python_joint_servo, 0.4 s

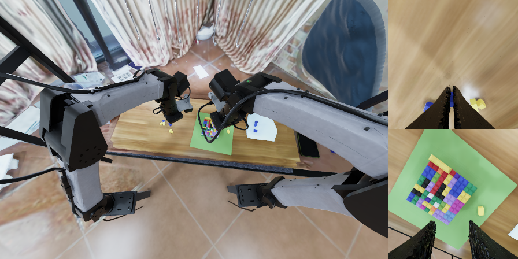R joints 31 93 71 -59 2 11, 278 -150 100, 16 5 -99, 34 -94 1, 39. L joints -37 128 103 -65 -1 23, 343 55 30, 0 1 -100, -88 -48 0, 6. Camera 60 -23 555, 40 -4 -92, -5 -100 2
right.servo_j([0.544, 1.625, 1.241, -1.026, 0.041, 0.185])
right.gripper.move(0.039)
left.servo_j([-0.651, 2.233, 1.799, -1.140, -0.009, 0.409])
left.gripper.move(0.006)

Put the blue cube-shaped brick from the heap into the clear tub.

right.servo_j([0.549, 1.634, 1.249, -1.019, 0.026, 0.140])
right.gripper.move(0.040)
left.servo_j([-0.511, 2.029, 1.693, -1.165, -0.015, 0.339])
left.gripper.move(0.000)
